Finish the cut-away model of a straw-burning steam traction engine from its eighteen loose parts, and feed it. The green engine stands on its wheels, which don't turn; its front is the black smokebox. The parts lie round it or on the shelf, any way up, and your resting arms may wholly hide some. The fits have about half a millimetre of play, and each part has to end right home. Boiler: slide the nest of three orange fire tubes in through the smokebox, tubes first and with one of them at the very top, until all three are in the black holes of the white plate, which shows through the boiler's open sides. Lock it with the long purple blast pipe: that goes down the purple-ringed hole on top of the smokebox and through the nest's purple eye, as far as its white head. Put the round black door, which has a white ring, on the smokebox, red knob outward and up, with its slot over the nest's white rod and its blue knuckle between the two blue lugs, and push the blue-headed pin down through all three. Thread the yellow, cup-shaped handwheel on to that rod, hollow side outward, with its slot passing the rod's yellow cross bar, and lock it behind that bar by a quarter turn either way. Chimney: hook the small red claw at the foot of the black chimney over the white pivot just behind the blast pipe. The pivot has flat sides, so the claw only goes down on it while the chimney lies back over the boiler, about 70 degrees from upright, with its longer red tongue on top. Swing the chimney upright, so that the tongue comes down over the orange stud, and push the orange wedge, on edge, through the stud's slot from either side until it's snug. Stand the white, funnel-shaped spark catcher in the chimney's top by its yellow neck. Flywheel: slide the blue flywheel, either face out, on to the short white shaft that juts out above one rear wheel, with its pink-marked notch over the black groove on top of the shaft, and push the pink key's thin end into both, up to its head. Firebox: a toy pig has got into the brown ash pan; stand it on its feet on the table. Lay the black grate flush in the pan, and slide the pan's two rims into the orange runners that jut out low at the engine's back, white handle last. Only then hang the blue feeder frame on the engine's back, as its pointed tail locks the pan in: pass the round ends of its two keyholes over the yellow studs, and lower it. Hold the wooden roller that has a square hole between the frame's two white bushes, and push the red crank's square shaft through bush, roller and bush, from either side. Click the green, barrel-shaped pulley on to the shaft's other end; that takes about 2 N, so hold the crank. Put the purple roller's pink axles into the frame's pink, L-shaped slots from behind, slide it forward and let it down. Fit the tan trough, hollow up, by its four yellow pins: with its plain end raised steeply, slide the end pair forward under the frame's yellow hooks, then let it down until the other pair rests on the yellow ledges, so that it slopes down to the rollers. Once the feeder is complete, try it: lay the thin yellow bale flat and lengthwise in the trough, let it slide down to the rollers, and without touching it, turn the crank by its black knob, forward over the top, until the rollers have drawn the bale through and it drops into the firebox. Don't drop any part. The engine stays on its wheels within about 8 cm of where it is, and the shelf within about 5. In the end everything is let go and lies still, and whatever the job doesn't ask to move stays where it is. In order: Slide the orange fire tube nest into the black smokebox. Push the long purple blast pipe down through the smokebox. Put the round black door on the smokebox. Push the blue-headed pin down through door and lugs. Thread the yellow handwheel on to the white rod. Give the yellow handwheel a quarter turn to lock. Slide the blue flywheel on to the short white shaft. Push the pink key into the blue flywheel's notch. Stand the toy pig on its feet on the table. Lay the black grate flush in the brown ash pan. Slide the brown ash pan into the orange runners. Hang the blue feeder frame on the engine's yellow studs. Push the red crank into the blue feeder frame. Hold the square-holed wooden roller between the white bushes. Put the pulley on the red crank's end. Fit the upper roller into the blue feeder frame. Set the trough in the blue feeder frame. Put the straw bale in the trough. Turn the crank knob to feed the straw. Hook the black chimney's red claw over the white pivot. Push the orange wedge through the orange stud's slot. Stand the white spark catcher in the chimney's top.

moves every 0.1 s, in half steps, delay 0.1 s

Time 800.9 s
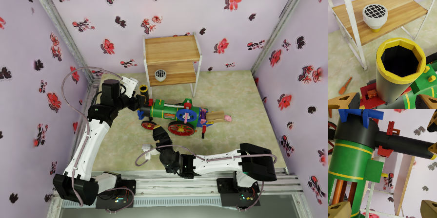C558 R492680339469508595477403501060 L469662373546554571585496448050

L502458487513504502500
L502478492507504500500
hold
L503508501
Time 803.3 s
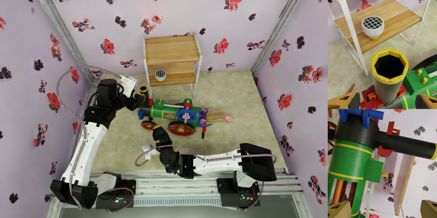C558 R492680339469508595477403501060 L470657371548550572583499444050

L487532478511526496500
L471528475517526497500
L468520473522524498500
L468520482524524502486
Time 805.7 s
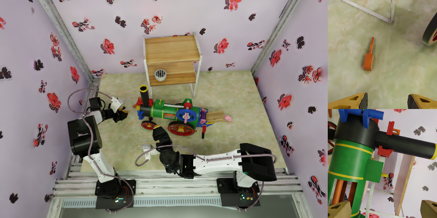C558 R492680339469508595477403501060 L441723389567552553562499422037

L490510534508508498500
L491512528505506497500
L493508523505506497500
L494502522505506497500
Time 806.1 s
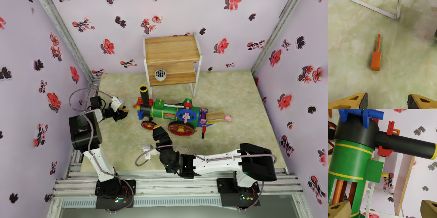C558 R492680339469508595477403501060 L440726393568552552561499421037

L494498522505506497500
L493500520505506497500
L494502517503506498500
L495502515502504496500
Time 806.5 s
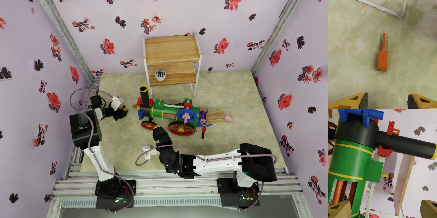C558 R492680339469508595477403501060 L439728396568552552560501420037

L497498511
L500496507
L500492507
L499492505
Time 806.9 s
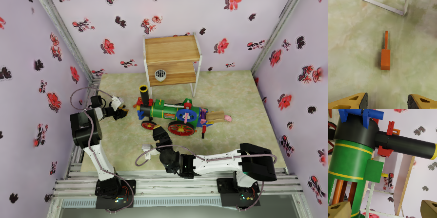C558 R492680339469508595477403501060 L438729396568552551560500420037

L500492507
L500492507
L499492505
L498496501
L501498497
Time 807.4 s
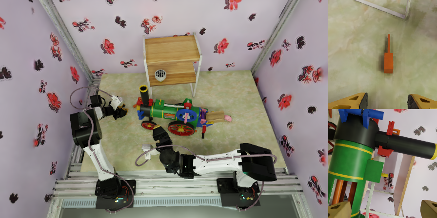C558 R492680339469508595477403501060 L438728397569550552559501419037

L502502496
L502504496
L502504496
L502502496
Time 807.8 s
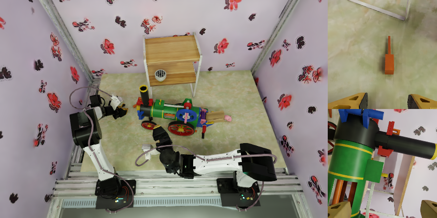C558 R492680339469508595477403501060 L438728397570549552559501419037

L502502496
hold
hold
hold
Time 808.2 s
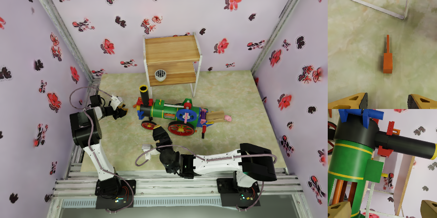C558 R492680339469508595477403501060 L438728397570550551559500419037

hold
L514508515504500502500
L526514529506500503500
L536524534504500502500
L542528536
L535526535502498503500
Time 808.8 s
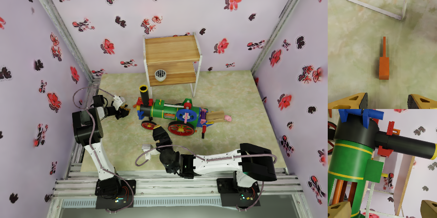C558 R492680339469508595477403501060 L443731398572549549557499418037

L519514533505494504500
L503506528506492506500
L495500524506492506500
L493498520506494506500
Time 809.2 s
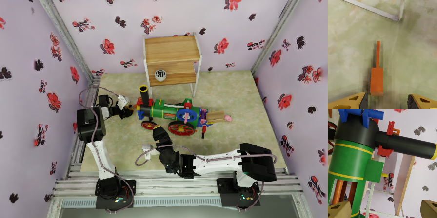C558 R492680339469508595477403501060 L447734400572549548557498418037

L496500516505494504500
L496500516506494506500
L496500516506496506500
L503506517503496505500
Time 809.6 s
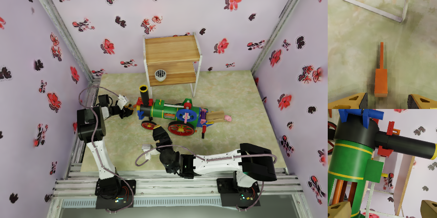C558 R492680339469508595477403501060 L446733401571549550558499418037

L510510517
L515512517
L510508513
L508504514
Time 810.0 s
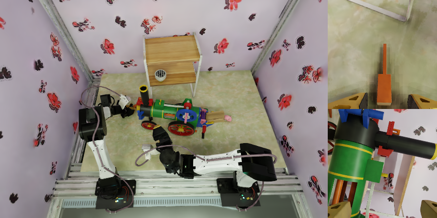C558 R492680339469508595477403501060 L448736403570550550558500419037

L506504515
L509506516
L513506513
L509504511
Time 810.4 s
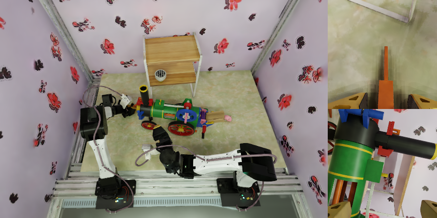C558 R492680339469508595477403501060 L450736405570550550558500419037

L505502509
L500502504
L499502503
L499502503
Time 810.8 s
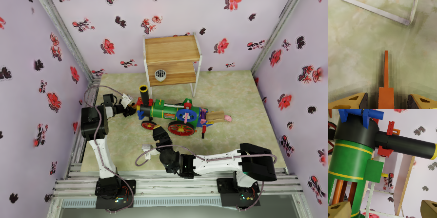C558 R492680339469508595477403501060 L450736405570550551559500419037

L499502503
hold
hold
hold
L500502500500500500464
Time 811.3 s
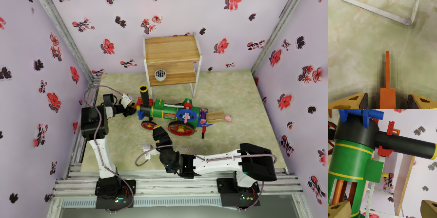C558 R492680339469508595477403501060 L450736406570550551559501419037

L500502500500500500464
L500502500500500500485
L499502498500500500490
L499502498500500500490
